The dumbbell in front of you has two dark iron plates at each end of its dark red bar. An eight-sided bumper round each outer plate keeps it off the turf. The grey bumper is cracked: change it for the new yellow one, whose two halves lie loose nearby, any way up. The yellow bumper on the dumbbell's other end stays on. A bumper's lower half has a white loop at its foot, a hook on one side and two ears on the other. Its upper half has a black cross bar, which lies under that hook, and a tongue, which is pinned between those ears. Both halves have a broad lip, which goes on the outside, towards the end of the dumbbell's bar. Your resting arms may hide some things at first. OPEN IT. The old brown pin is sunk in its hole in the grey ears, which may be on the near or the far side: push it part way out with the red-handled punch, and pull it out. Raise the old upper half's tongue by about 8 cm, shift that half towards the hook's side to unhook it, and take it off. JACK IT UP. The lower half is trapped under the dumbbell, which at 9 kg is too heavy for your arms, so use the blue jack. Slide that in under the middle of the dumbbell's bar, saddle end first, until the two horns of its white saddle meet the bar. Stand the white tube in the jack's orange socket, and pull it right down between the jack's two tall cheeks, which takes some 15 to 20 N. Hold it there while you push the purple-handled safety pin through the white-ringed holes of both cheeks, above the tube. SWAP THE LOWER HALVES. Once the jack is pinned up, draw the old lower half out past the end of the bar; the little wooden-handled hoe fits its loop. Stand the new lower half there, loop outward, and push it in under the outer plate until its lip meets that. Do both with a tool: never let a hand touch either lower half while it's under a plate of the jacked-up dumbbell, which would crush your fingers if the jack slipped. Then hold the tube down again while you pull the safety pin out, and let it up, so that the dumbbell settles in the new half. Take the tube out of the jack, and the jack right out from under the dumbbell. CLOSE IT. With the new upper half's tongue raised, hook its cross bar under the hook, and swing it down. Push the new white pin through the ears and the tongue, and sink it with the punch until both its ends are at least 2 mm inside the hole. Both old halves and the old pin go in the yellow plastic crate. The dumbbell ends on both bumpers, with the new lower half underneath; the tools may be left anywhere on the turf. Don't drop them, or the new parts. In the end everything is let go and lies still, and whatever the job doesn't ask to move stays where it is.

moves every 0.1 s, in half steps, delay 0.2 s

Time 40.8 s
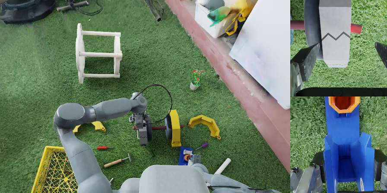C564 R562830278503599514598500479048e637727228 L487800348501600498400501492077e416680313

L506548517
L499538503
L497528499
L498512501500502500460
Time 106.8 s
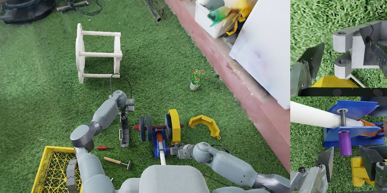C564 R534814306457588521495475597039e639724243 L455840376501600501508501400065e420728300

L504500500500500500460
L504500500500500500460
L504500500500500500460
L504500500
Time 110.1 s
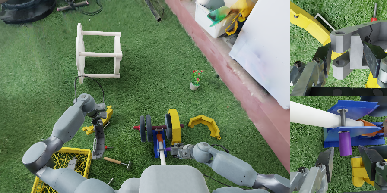C564 R534814306457588521495475597039e639724243 L413808348503600493508493401042e383705273

L390460424
L389464422
L387472418
L385476419
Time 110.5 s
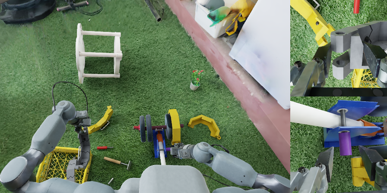C564 R534814306457588521495475597039e639724243 L392800334503600493508493401042e374693256

L382486418
L378492418502498504490
L374504416504498504490
L376512415504498503490
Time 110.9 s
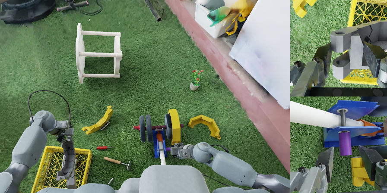C564 R534814306457588521495475597039e639724243 L370796319503600494507494400042e371683242

L382524418504500503490
L388530425504500504490
L413552439503498505490
L433570451501498506490
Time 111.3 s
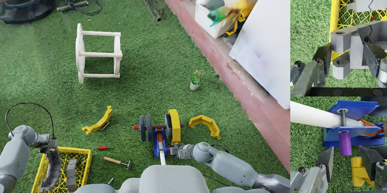C564 R534814306457588521495475597039e639724243 L351799306503600499505498400042e371676234

L466594472
L482608482
L488604486
L485590483
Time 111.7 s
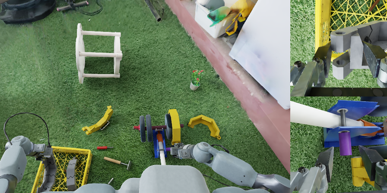C564 R534814306457588521495475597039e639724243 L339813299501600502505502400042e371679237

L478564484
L482544487
L482524491e504526503
L487514491e503520496
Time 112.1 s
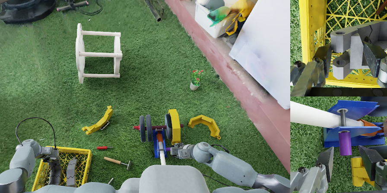C564 R534814306457588521495475597039e639724243 L340833298501600501505501400042e372690247

L487504491500498500518
L489502492498500501518
L490500489499500503516
L494498496499500503505
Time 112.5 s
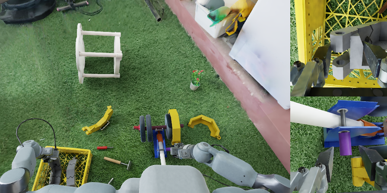C564 R534814306457588521495475597039e639724243 L339837298501600501505501400049e373694247

L495498494
L493498495
L494498496
L494496496
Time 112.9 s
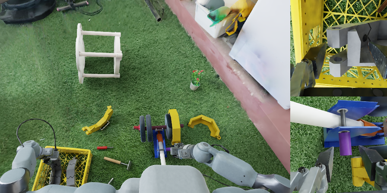C564 R534814306457588521495475597039e639724243 L338837298501600501505501400059e373694248

L494496496
L494498496
L494498496
L494496496
L494496496
L494498496
L494498496
L494496496
L494496496
L494498496
L492496497
L492496497
L492496497
L492496497
L492496497
L495498498
L496498497
L496498497
L496498497
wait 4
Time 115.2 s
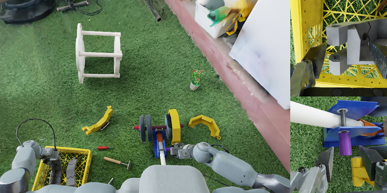C564 R534814306457588521495475597039e639724243 L338837297500600500505500400059e372694247

hold
L500486500
L500470500
L503448505502498499500
L509434513
L532440536503492496511
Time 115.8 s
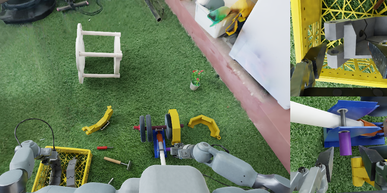C564 R534814306457588521495475597039e639724243 L337833296500600500506500400059e372691246

L555452555502486495511
L582456577505482493508
L588450590505478493500
L595450595504478491500
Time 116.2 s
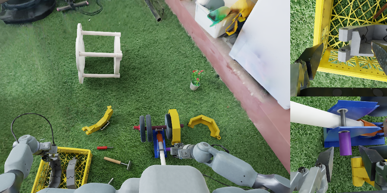C564 R534814306457588521495475597039e639724243 L342823301501600500512500401068e371685242

L598456600507478492500
L603464600507478492500
L603468598504476491500
L604474600504476491500
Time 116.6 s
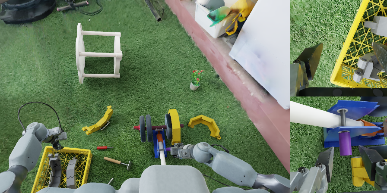C564 R534814306457588521495475597039e639724243 L360812320505600503532502405070e371687244

L601478601504476491500
L603486600504476491500
L600492600507476492500e522558552
L589498592505476493500e525560550
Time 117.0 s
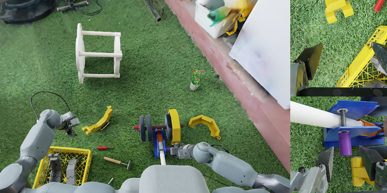C564 R534814306457588521495475597039e639724243 L380808339509599507549501413070e373694253

L582506582503476492500
L567508569504482494500
L555506560504486496500
L543508550503486496500
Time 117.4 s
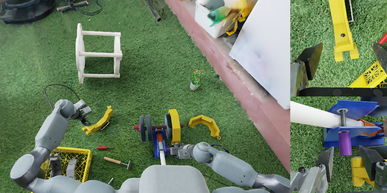C564 R534814306457588521495475597039e639724243 L398808356512599511563501423070e378704263

L547510548502486495500
L539510541501488497500
L524510535501490502500
L515508526501494502500
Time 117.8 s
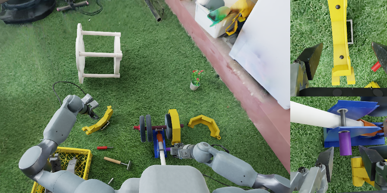C564 R534814306457588521495475597039e639724243 L409810366515598515571499430070e382706271

L511506517
L505502509
L503500505
hold
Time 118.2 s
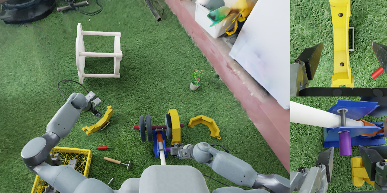C564 R534814306457588521495475597039e639724243 L412811371514598515573500432070e384700278

hold
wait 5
L499512498498498501460
L499522494495498503460
L496534488492500506468
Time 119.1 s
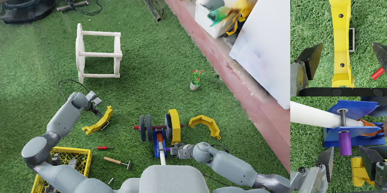C564 R534814306457588521495475597039e639724243 L412812371514598515574500433064e384700279

L492540488493500508487
L490546485493500508500
L492548484491500509500
L493560481489500510500e526510534
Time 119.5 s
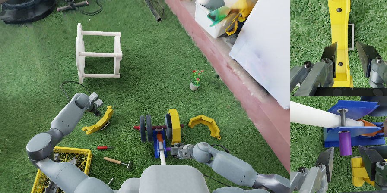C564 R534814306457588521495475597039e639724243 L412817370511599511574500433028e387700283

L491566482490500512500
L486584482492498511500
L488602477489498510500
L489596479491500509500
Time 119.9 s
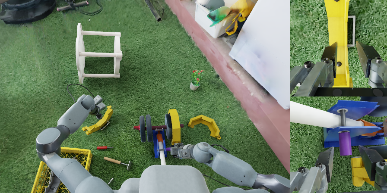C564 R534814306457588521495475597039e639724243 L411831367503600505574501433027e393704290

L488580486494500505500
L485562492e540530522
L487554493e537526519
L487546496
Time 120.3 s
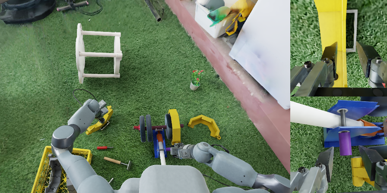C564 R534814306457588521495475597039e639724243 L411848364500600500574500433027e402714296

L491546496
L493536495
L493526495
L494512496499498503473
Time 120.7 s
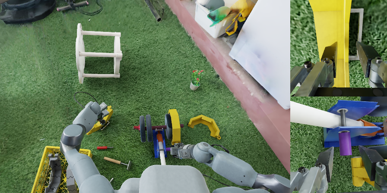C564 R534814306457588521495475597039e639724243 L410856364499600500574501433027e408718298

L498506496498498501473
L501502497500500500484
L499502498500500500495
L501502497500500500495
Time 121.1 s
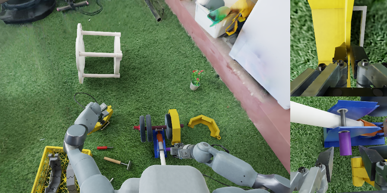C564 R534814306457588521495475597039e639724243 L409859364498600499575501433006e411721299

L501502497500500500495
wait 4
L501486497
L501470497
L517452489504518491495
L534444478508534485495
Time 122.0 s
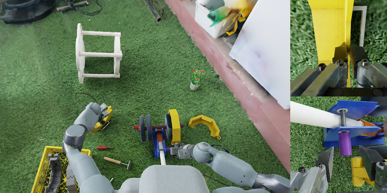C564 R534814306457588521495475597039e639724243 L409858363498600499575501433006e409719298

L548456462510550479495
L561468460511562477495
L553474464510568479495
L539474471510568484495
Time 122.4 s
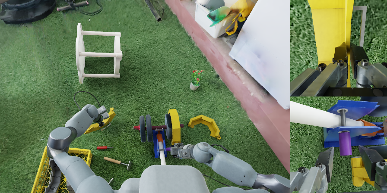C564 R534814306457588521495475597039e639724243 L414850359506600504558499419006e398710293

L531476482509568487495
L527480486510568488495
L523486493510568493495
L526488494508568494495
